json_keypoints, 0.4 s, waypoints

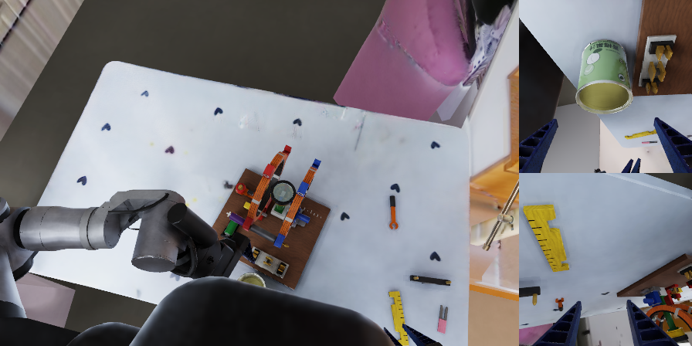R 159 -317 97, 50 37 -78, -37 91 19, 46. L 181 43 133, -12 -41 -90, 96 -28 0, 98. Camera 140 -12 915, 36 8 -93, 23 -97 0
{"right": {"points": [98.5, -361.8, 190.8, 171.2, -347.2, 90.8, 146.8, -287.1, 103.6]}, "left": {"points": [194.9, 92.4, 241.1, 237.5, 26.1, 132.9, 123.9, 59.7, 132.4]}}

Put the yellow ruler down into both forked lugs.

{"right": {"points": [57.3, -392.6, 167.8, 123.7, -408.2, 63.7, 106.3, -344.3, 64.1]}, "left": {"points": [188.7, 80.0, 216.3, 232.5, 15.1, 107.6, 117.6, 46.8, 107.7]}}
